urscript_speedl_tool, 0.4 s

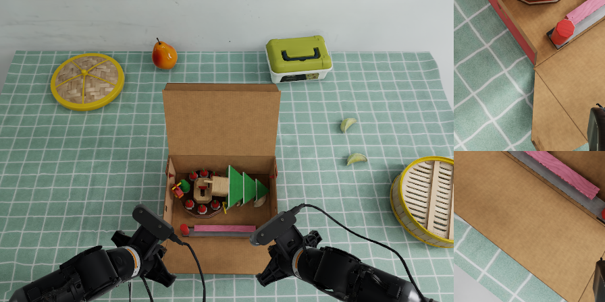R 98 730 157, -29 90 33, 80 4 60, 0. L -137 733 156, 26 91 33, 80 -1 -60, 0. Camera 851, 0 88 47, 100 0 0

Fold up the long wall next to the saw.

speedl(in_tool([-0.086, -0.056, 0.021, 0.02, -0.03, -0.02]), a=5) # right
rq_move(255) # right
speedl(in_tool([-0.078, 0.065, 0.020, -0.03, -0.02, 0.02]), a=5) # left
rq_move(255) # left
